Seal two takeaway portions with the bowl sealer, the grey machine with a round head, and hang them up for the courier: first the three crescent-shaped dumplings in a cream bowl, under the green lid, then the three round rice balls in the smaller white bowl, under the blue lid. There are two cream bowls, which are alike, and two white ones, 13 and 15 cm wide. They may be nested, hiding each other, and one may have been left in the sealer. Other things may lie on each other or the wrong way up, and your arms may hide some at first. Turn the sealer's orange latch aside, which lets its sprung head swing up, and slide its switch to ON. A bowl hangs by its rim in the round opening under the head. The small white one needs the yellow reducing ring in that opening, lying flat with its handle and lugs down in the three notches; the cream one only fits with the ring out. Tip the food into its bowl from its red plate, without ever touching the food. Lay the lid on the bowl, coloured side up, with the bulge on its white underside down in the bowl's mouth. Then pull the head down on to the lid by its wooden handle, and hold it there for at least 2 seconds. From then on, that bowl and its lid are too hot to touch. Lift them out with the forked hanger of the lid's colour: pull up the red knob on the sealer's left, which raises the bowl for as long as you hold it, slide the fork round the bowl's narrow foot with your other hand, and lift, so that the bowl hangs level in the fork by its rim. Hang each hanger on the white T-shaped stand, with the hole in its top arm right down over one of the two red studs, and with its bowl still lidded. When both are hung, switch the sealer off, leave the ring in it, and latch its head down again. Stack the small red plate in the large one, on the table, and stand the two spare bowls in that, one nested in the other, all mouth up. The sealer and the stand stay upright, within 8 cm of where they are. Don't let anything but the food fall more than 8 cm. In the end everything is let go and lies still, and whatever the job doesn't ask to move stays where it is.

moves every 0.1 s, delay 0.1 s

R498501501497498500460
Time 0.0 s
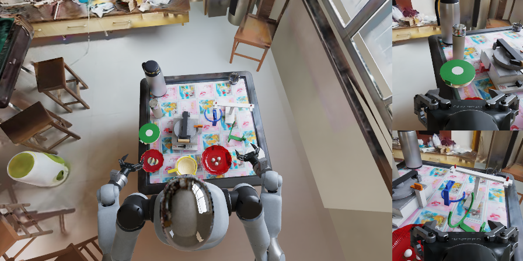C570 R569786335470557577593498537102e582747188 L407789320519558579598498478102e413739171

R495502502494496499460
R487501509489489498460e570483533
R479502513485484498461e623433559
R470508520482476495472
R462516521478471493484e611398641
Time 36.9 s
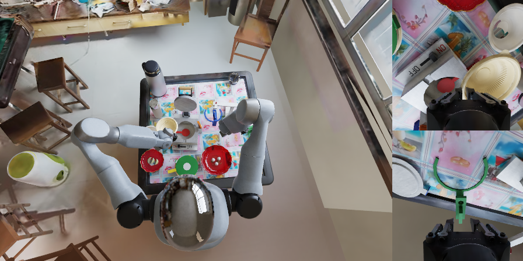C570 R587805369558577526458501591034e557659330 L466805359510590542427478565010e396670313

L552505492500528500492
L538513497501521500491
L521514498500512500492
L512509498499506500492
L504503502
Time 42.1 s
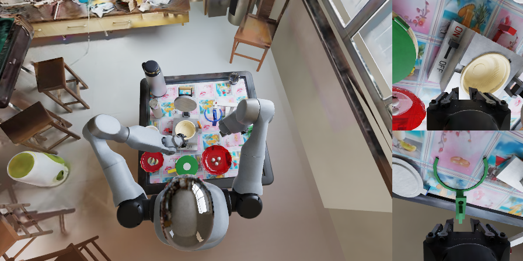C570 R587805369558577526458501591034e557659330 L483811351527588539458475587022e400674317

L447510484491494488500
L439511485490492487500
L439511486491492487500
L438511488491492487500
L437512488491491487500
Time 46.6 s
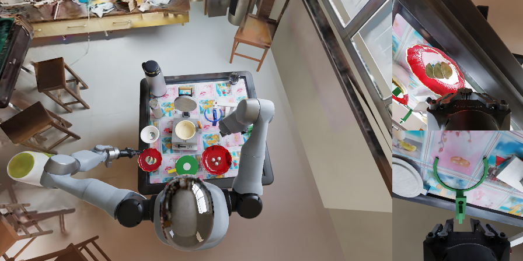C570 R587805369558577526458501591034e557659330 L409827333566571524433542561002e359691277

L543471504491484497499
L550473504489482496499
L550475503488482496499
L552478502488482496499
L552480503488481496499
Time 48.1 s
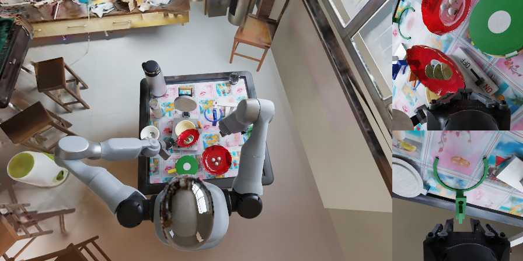C570 R587805369558577526458501591034e557659330 L472806343538586533439550439002e373683297

L521496506496491498499
L512497505498495499499
L504499503
L503498503
hold
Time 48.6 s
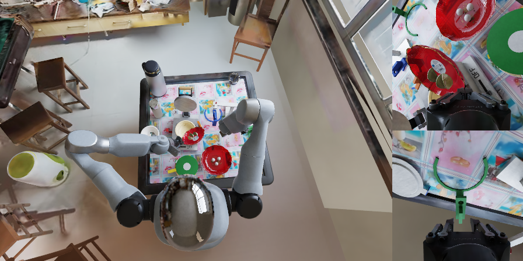C570 R587805369558577526458501591034e557659330 L480805344536588531447547429002e378686304

hold
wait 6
L499501502496500496499
L499501503492500492499
L494501508489499490499
L494500508488499489499
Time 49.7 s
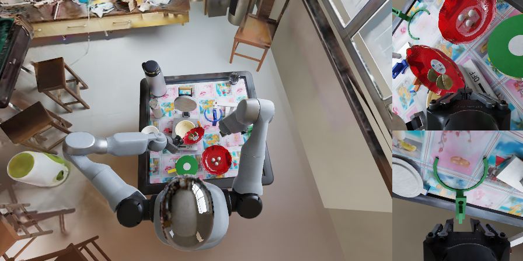C570 R587805369558577526458501591034e557659330 L481805344543587523450545426002e376687302

L492500511488498489499
L492500510488499489499
L491498511488499489499
L490498511487499490499
L490498512487499490499
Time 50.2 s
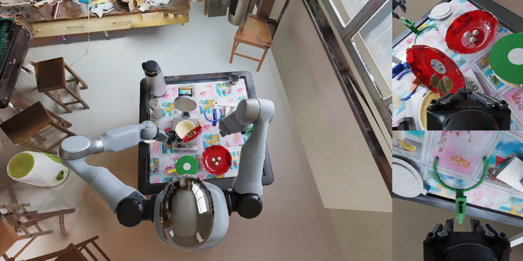C570 R587805369558577526458501591034e557659330 L479804346561579504459536416002e372691298

L490498512488499489499
L490498512488499489499
L490499512488499489499
L490500513488499489499e513510515
L489501512487499490499e516512517
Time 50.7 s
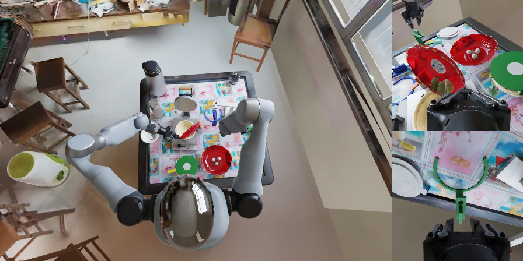C570 R587805369558577526458501591034e557659330 L477801350576563487466523409002e374697301

L488503512488500490499
L488503512488500490499
L488504512488499490499
L489503513489499490499
L491504510492499493499
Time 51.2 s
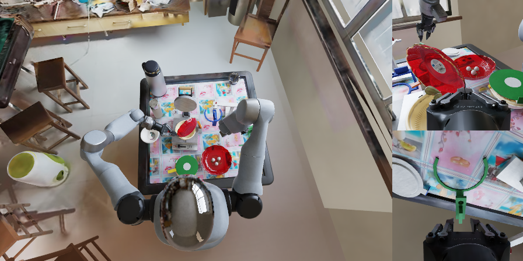C570 R587805369558577526458501591034e557659330 L473801353587542474468507405002e382708308

L493504508496499496499
L496501505e507502505
L498501502e505497504
hold
hold
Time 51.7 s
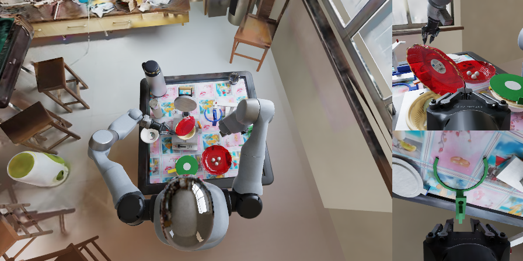C570 R587805369558577526458501591034e557659330 L471802355590535473470503405002e385713310

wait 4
L491496501505497503499
L482493503509493506499
L466485498518491511499
L459482491525492515499
L458479485528495517499
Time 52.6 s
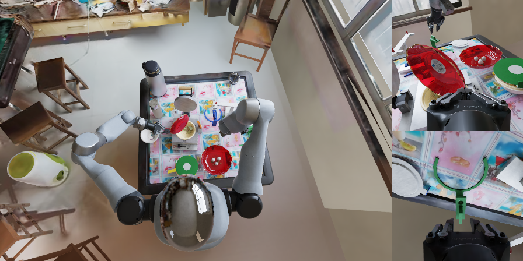C570 R587805369558577526458501591034e557659330 L459800358585552491478520405002e374701300

L462485480527498519499
L471492481522500517499e468496429
L479497484518500513499e478507441
L477504486519502515499
L472510486520502517499
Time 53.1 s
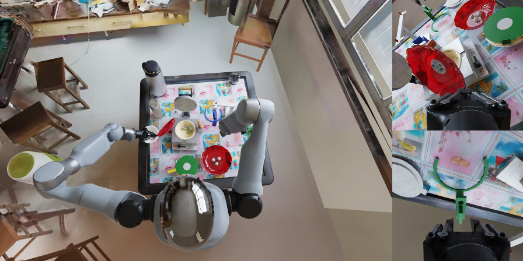C570 R587805369558577526458501591034e557659330 L436797353563575522468550419002e356692265

L471516482520504518499
L470520479521506520499
L476518481518506517499
L484516482514506513499
L479522479517510516499
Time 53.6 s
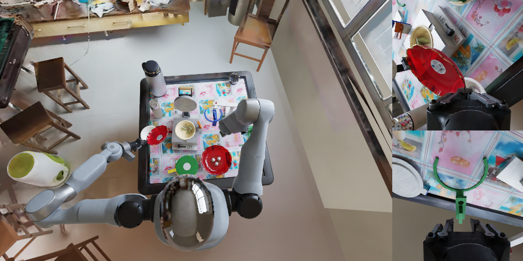C570 R587805369558577526458501591034e557659330 L419806346538580546443559443002e353699239

L472529472520514520499
L474536463520518518499
L479537462520522516499
L488537460513526510499
L499533461507530504499
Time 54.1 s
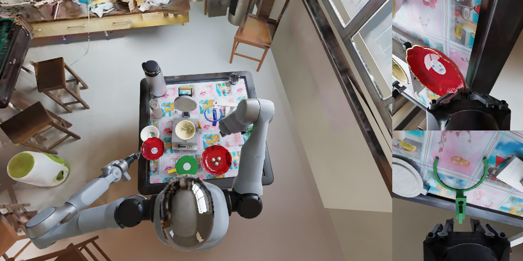C570 R587805369558577526458501591034e557659330 L408820332533570563414550490002e354702226

L500529478503520501499
L497531488500509501499
L500522494499504501499
L499515495
L499507497
